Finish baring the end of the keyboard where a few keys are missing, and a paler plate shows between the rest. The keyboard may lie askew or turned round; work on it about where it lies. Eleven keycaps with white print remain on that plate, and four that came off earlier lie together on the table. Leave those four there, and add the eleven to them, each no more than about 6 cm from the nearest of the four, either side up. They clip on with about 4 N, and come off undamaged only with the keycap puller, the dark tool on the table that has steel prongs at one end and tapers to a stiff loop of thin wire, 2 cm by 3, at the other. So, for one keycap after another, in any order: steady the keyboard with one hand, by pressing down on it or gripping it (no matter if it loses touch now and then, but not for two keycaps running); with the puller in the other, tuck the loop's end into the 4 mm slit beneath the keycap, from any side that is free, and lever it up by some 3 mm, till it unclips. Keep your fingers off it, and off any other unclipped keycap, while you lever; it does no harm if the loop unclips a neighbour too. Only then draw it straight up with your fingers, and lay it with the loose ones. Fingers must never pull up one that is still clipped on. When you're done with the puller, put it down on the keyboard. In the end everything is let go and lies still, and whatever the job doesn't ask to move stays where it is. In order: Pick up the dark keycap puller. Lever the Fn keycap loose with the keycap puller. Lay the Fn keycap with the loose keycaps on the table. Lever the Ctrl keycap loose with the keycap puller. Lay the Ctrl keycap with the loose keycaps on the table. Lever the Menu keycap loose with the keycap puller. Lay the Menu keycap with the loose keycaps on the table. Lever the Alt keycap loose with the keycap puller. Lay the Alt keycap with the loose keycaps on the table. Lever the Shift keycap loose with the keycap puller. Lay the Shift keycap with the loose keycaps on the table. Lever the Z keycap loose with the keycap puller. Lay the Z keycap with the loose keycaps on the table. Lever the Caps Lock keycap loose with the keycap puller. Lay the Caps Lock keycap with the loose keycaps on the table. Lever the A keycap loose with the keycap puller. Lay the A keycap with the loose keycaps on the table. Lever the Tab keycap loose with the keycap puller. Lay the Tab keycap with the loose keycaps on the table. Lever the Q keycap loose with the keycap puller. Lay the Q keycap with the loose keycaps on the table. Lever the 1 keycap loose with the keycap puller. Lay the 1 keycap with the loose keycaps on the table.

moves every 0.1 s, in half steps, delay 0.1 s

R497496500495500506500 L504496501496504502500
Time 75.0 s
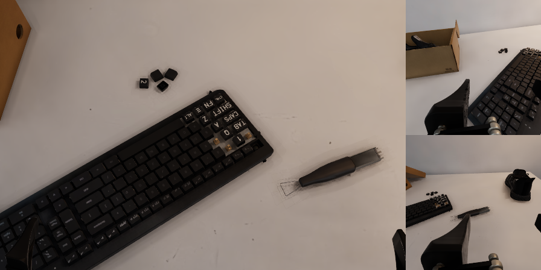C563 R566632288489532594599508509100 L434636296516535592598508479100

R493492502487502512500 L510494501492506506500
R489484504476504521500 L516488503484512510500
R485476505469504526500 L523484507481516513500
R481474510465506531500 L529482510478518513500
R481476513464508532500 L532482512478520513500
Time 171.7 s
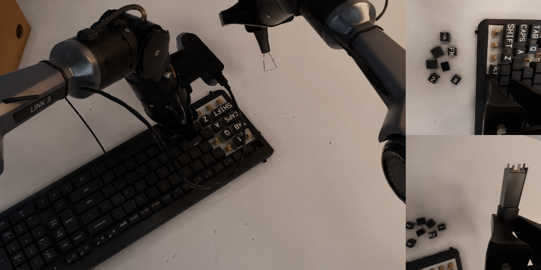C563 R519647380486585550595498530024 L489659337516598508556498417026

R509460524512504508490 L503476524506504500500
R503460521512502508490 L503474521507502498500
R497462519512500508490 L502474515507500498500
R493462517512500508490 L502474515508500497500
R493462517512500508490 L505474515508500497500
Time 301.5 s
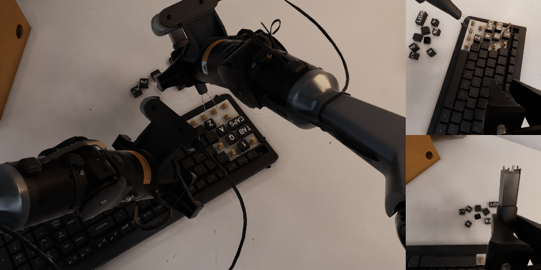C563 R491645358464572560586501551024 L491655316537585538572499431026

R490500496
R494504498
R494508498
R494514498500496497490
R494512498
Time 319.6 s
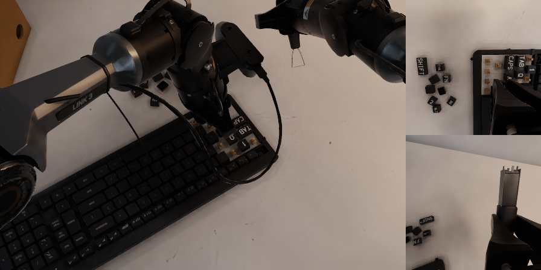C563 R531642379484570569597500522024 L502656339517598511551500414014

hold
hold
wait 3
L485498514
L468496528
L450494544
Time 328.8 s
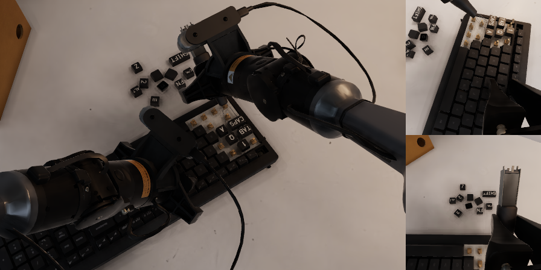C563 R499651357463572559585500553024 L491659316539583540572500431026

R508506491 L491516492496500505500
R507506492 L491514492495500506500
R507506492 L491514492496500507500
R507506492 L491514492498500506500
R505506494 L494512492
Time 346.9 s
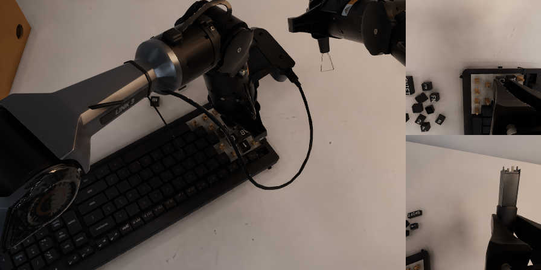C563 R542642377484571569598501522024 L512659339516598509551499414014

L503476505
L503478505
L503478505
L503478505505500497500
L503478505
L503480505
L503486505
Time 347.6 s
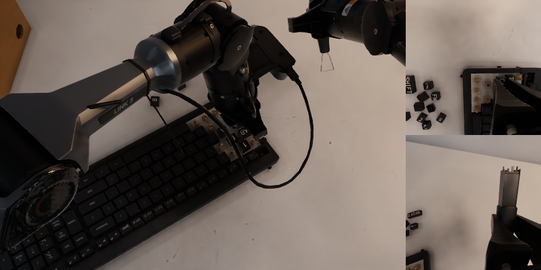C563 R542642377484571569598501522024 L512658339516598509551500414014

L503488505
L503494503
hold
hold
hold
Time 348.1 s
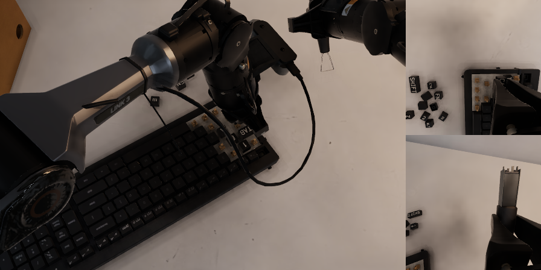C563 R542642377484571569598501522024 L512656340518598511551500414014

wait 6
L481500515498498499500
L464496532500498497500
L444494552504500495500
L433494561504500493500
L434492562504500493500
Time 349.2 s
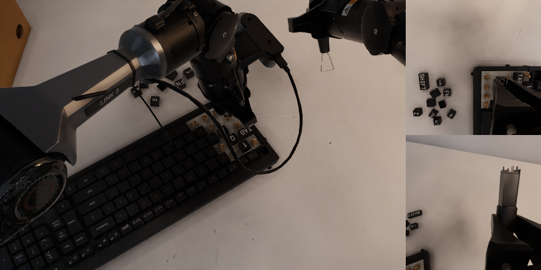C563 R542642377484571569598501522024 L507656345518598512551501414014

L436494561502500491500
L434496559502500491500
L437498559502502491500
L437500562504502493500
L439504563504502493500
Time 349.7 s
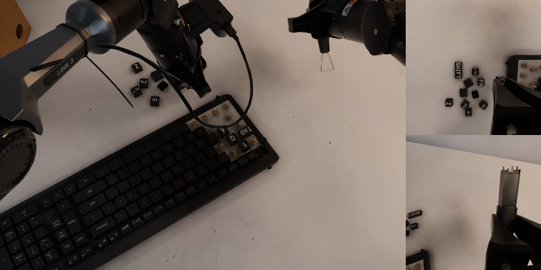C563 R542642377484571569598501522024 L493655357522596514552500415014

L440512562504500493500
L440526559501500493500
L440536559500500494500
L444538557500502494500
L464538538
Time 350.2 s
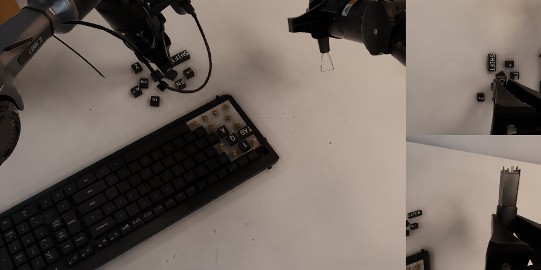C563 R542642377484571569598501522024 L480658369526595517553501415014

L483534517
L498528506
L503524503
L503520500
L501518498
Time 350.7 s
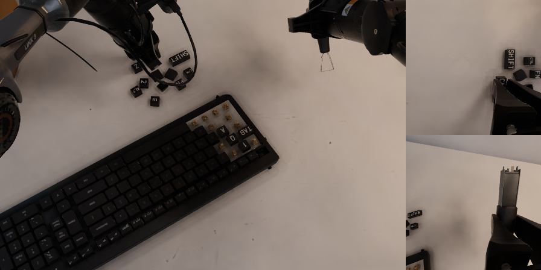C563 R542642377484571569598501522024 L477662373527595518552501415014

L500516497497500497514
L500514497497500497507
L500514497
L500510497
L498510499
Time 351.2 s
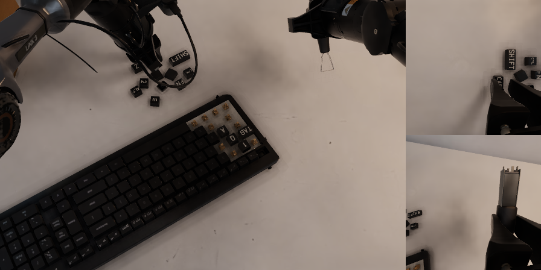C563 R542642377484571569598501522024 L477662372527595517552501415021

L498508499
L498506499
L498486499
L497468500
L511454478501496498506
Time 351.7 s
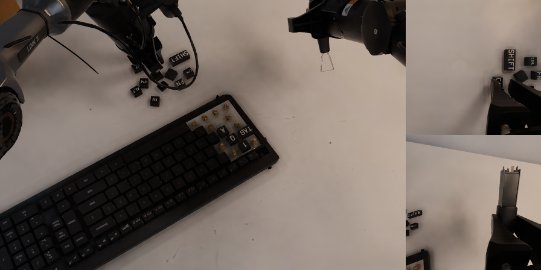C563 R542642377484571569598501522024 L478663372528595516552499414021

L524440457504492498506
L529438446505488497500
R486500495 L539448438508488497500
R470500492501496498490 L540460431511486496500
R460500488 L537468431511486496500
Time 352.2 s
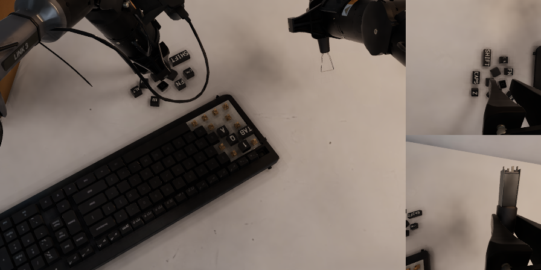C563 R542642377484571569598501521024 L482656362529594518556499417026

R441500482501488498490 L534474428511486496500
R429498480501486498490 L528478426512486495500
R425496479503484500490 L524482428512486495500
R422496477503484500490 L521486425512486492500
R422496474503484500490 L516488424512488492500
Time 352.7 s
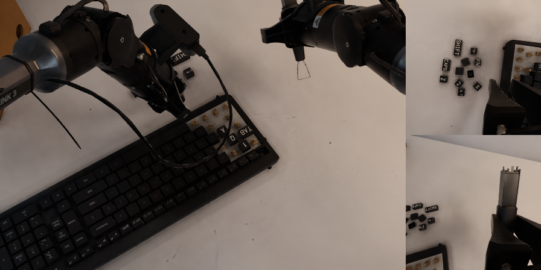C563 R530642373479571567596501529024 L487654346528592525564502423026

R425498474503484500490 L515488425512488492500
R424498471501484498490 L514490424512490489500
R424498468503484500490 L514494424512492489500
R427498468503486500490 L512494426512492489500
R425500464503484500490 L515496425509494487500
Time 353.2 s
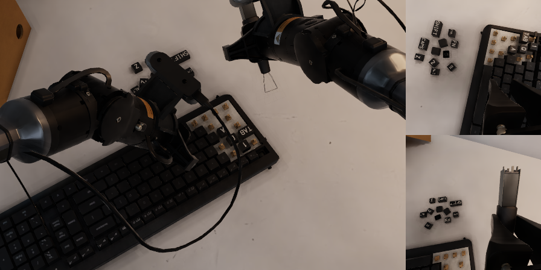C563 R515642367473571565592501538024 L489655329530590532570502428026

R422502461503484500490 L517498427509496484500
R428500463503484500490 L517498435509498484500
R436500467503486500490 L515494462508498488500
R446500471503488500490 L512488486507500492500
R453500475503490500490 L508484499505500497500
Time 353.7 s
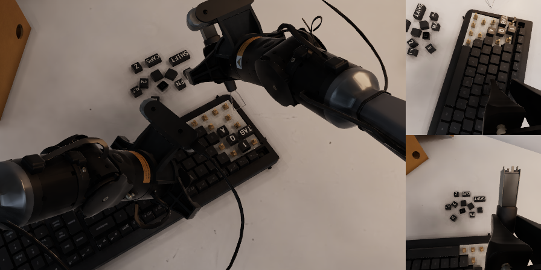C563 R502643359466572561588501548024 L490657316535586536572500431026

R460500478503490500490 L507484501
R466500481503492500490 L507486501
R471502485503492500490 L507486501
R480500490503496500490 L506490500
R487506497 L504492501
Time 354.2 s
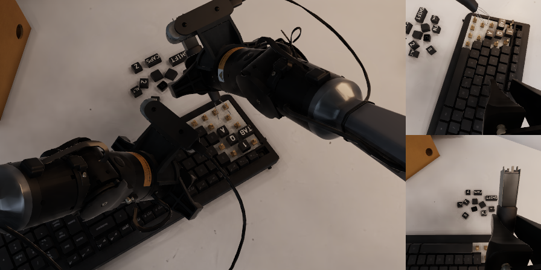C563 R496643355464572560586500552024 L491656316536586538572500431026

R492512501 L502496501
R493514502
R492518501
R492522501498496499490
R492522501
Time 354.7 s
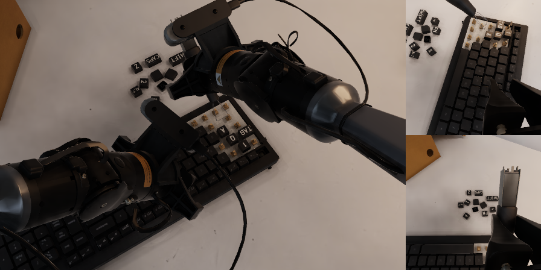C563 R495644355464571561586500551024 L491655316536585538572500431026

R492518501
R492512501
R493508502
R493508502
R493508502
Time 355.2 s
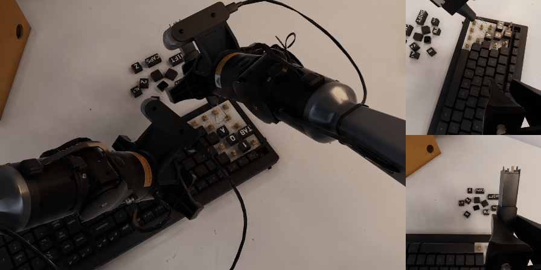C563 R495646354464572559585500552024 L491655316536585538572500431026

R493506502
R495502503
R495498503
R496496502
R499496502
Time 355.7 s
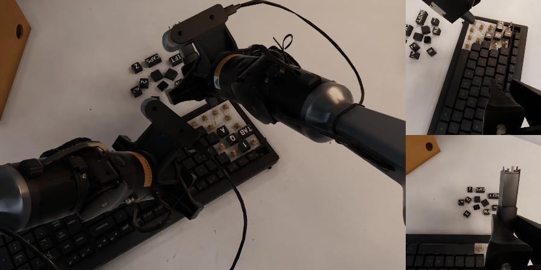C563 R495647354464572559585500553024 L491655316536585538572500431026

hold
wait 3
R500508500 L500512500
R503518500500502500490 L501524498500500497500
R503524500 L500530497
R503530497497502497490 L497538495
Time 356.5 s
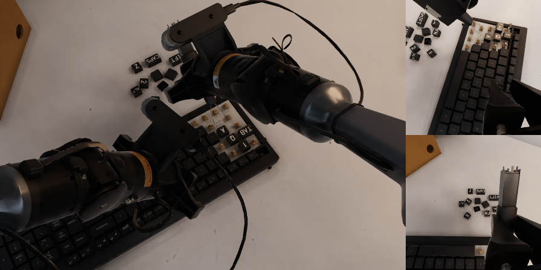C563 R494647355463571560585500552024 L492655316537584539572500430026

R504526495 L492532493
R504522495 L491530492
R504520495 L489530491
R504522495 L489530491
R504522495 L491526492
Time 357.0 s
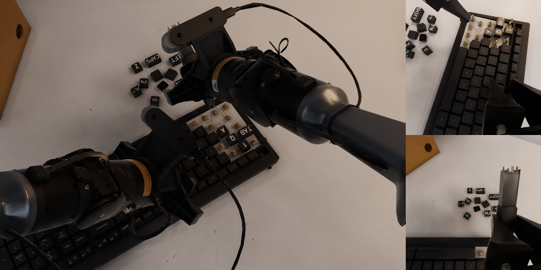C563 R494648355463571560585500552024 L491658315538584539572500430026

R505524494 L492520493
R507524492 L492520493
R508524491 L492520493
R509524489 L492520493
R509524487 L492520493
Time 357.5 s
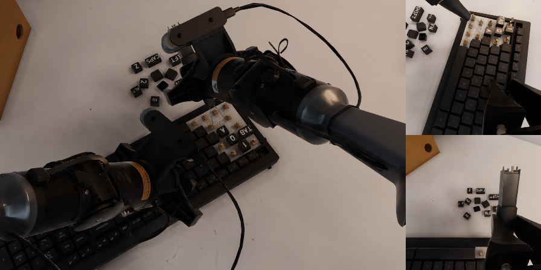C563 R494648355463571560585500552024 L491659315539583540572500430026

R510524485 L492518493496500505500
R512524484495500496490 L491516492496500505500
R512526484495500496490 L491516492495500506500
R512524486494500495490 L491516492496500505500
R511524488495500493490 L491514492496500505500
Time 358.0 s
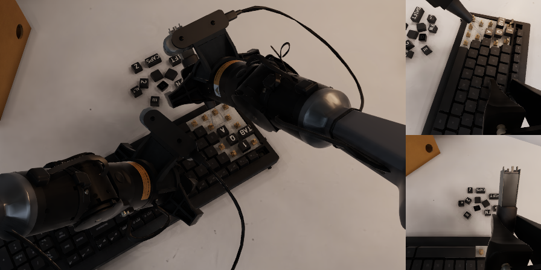C563 R494649355463570561586501552024 L492659316539583540572499431026

R511524488495500493490 L491514492496500505500
R511524488494500495490 L490516494495500506500
R509522489495500496490 L490514494495500506500
R507518492 L492514493498502506500
R507514495 L492514493498500506500
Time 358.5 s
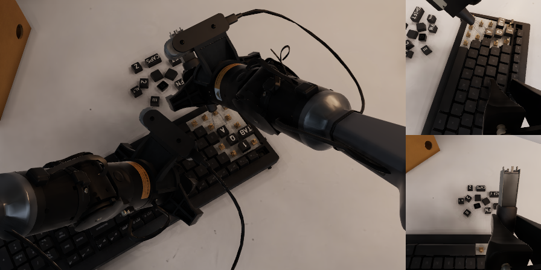C563 R495650354463571560585500552024 L492659316540583540572499431026

R507514495 L492514493498500506500
R507512495 L490514494495500506500
R507512495 L491514492495500506500
R505512497 L492512493498502506500
R504512495 L492512493498502506500
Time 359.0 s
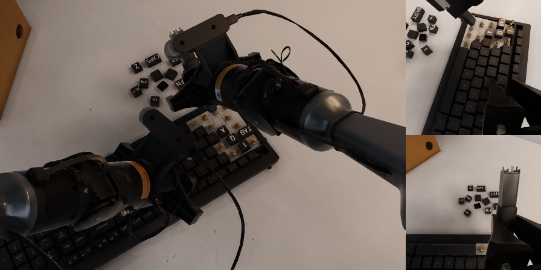C563 R495650354463570560585500552024 L492659316540582540572499431026

R504510495 L492512493498500506500
R505510497 L492512493498500506500
R505510497 L492512493496500505500
R503510497 L492512493496502505500
R503510497 L492512493498502506500
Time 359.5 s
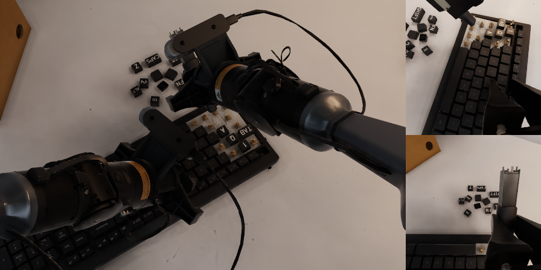C563 R495650354463570560585500552024 L492659316540582540572499431026

R503508497 L492512493498502506500
R504510498 L494512492496500505500
R504510498 L494512492498500506500
R503508497 L492512493498500506500
R503508497 L492512493496500505500
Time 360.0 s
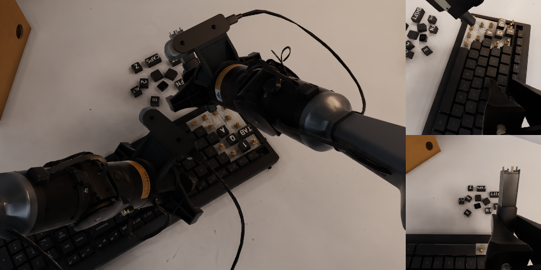C563 R495650354462570560585500552024 L492659316540582540572499431026

R503508497 L492512491496502505500
R503508497 L492512491498502506500
R503508497 L491512492498502506500
R504508498 L494512492496500505500
R504508498 L492512491496500505500
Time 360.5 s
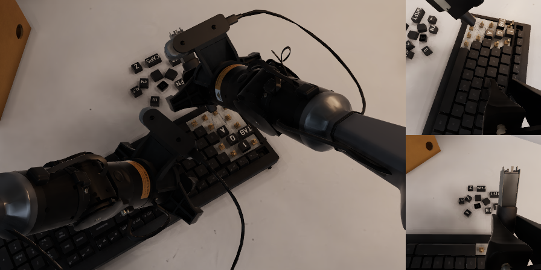C563 R495650354462570560585500552024 L492659316540582540572499431026

R502502504 L492512491496502505500
R498496511 L492512491498502506500
R498500511 L492512491496502507500
R496502510 L492512491496500505500
R496502510 L494512492496500505500
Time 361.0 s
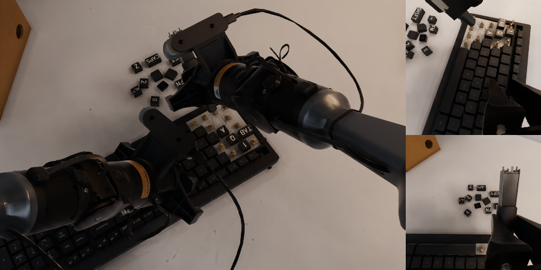C563 R494650354463571560585500553024 L492659316540582540572499431026

R498504509 L492512493496500505500
R496504507 L492512493498500506500
R496506507 L494512492498502506500
R498506506 L494512492496500505500
R499506504 L492512491496500505500
R500506503 L492512491496500505500
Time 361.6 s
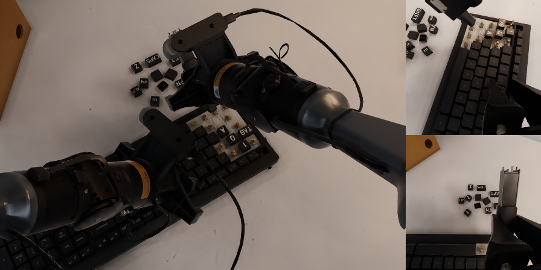C563 R494650354463572559585500553024 L492659316540582540572499431026

R500506500 L494512492496500505500
R501506498 L491512492496500505500
R501506498 L492512491496500505500
R501506496 L494512492496502505500
R502506494 L494512492496500505500
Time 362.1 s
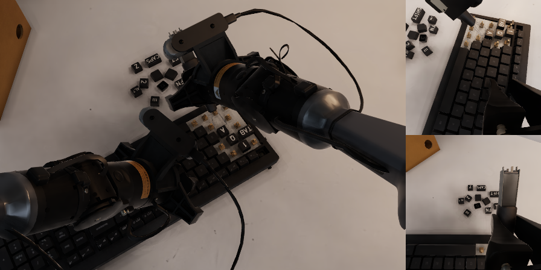C563 R494650354463571560585500552024 L492659316540582540572499431026

R502508494 L492512491498502506500
R504506495 L492512491498500506500
R504506495 L494512492496500505500
R504506495 L494512492496500505500
R504506495 L492512491496502505500
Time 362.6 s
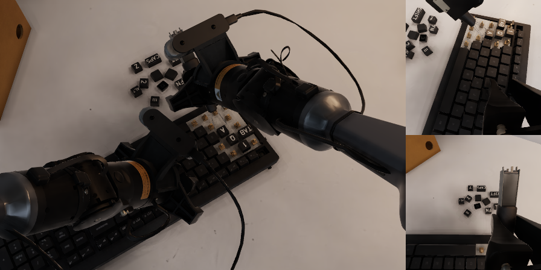C563 R495650354462570560585500552024 L492659316540582540572499431026

R505506497 L492512491498502506500
R505506497 L494512492498502506500
R505506497 L492512491496500505500
R504508495 L492512491496500505500
R503508497 L492512491496500505500
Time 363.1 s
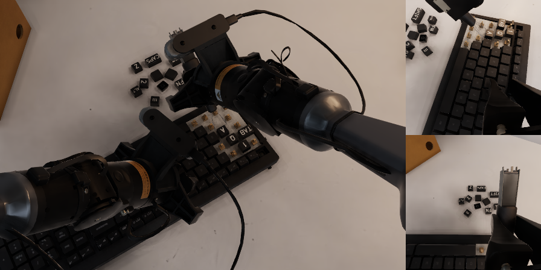C563 R495650354462570560585501552024 L492659316540582540572499431026

R503506497 L492512491498502506500
R505508497 L491512492495500506500
R505508497 L492512491496500505500
R504506498 L492512491498502506500
R503506497 L492512491498502506500
R503506497 L492512491496500505500
R504508495 L492512491495500506500
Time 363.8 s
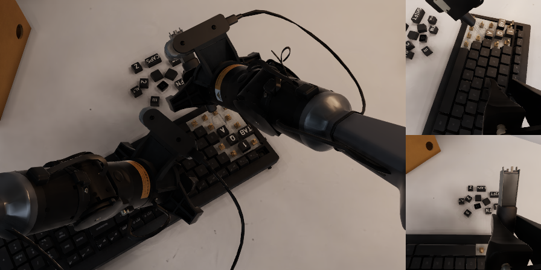C563 R494650354462570560585501552024 L492659316540582540572499431026

R504506495 L492512491495500506500
R502498504 L492512491498502506500
R499490510 L492512491498502506500
R498490511 L492512491498502506500
R498488511 L492512491498500506500
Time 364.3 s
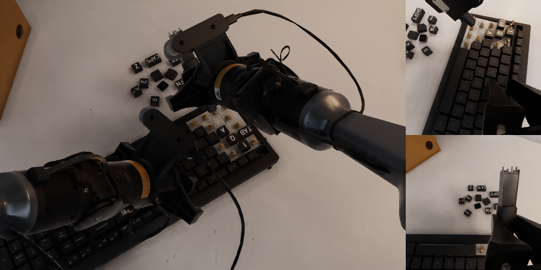C563 R494650354463571560585500553024 L492659316540582540572499431026

R499490510 L492512491495500506500
R499492510 L492512491496500505500
R499496510 L491512492498502506500
R499500510 L492512491496502507500
R499502510 L492512491496502507500
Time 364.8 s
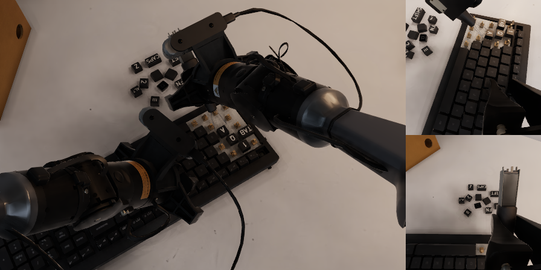C563 R494650354463572559585500553024 L492659316540582540572499431026

R499502510 L492512491498502506500
R499504510 L492512491498502506500
R501504508 L492512491498502506500
R501504508 L492512491495502506500
R501504508 L492512491495502506500
R501504508 L492512491496502507500
R501504508 L492512491498502506500
R501504508 L492512491498500506500
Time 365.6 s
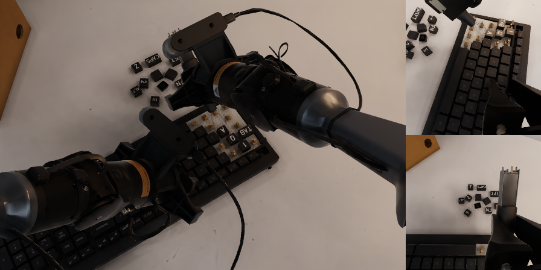C563 R494650354463572559585500553024 L492659316540582540572499431026

R501504508 L492512491498500506500
R501504508 L492512491498500506500
R501504508 L492512491495502506500
R501504508 L492512491495502506500
R501504508 L492512491496502507500
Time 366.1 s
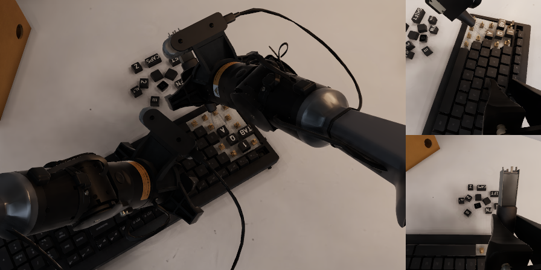C563 R494650354463572559585501552024 L492659316540582541572499431026

R501504508 L492512491498502506500
R501504508 L492512491498500506500
R501504508 L492512491498500506500
R501504508 L492512491495500506500
R501504508 L492512491495502506500
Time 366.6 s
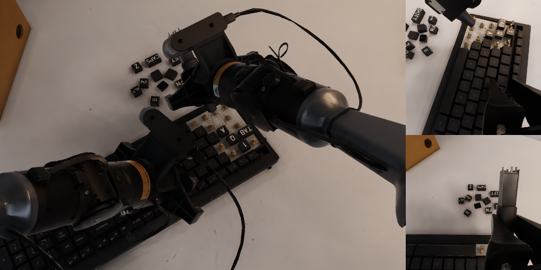C563 R494650354463572559585501552024 L492659316540582541572499431026

R501504508 L492512491496502507500
R501504508 L492512491498502506500
R501504508 L492512491498502506500
R501504508 L492512491498502506500
R501504508 L492512491495500506500
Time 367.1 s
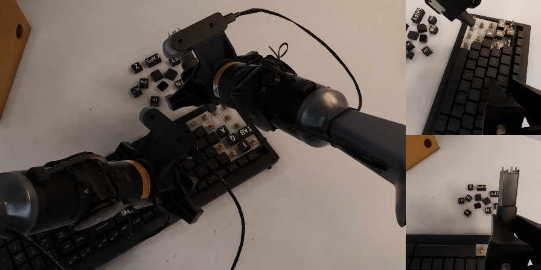C563 R494650354463572559585501552024 L492659316540582540572499431026

R499502507 L492512491495500506500
R499496504 L492512491498502506500
R497490500 L492512491498502506500
R497484500 L492512491498502506500
R497478500503500500490 L492512491496500505500
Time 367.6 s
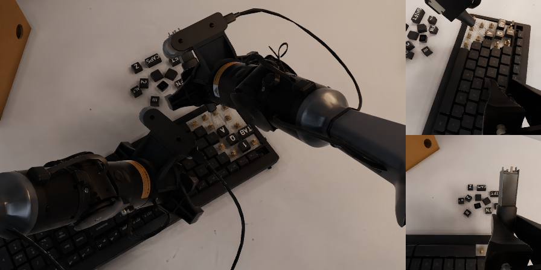C563 R494650354463572559585501552024 L492659316540582540572499431026

R497474503 L492512491495500506500
R500470506 L492512491495502506500
R500470506504500501490 L492512491498502506500
R500470506 L491512492498502506500
R499472507 L491512492498500506500
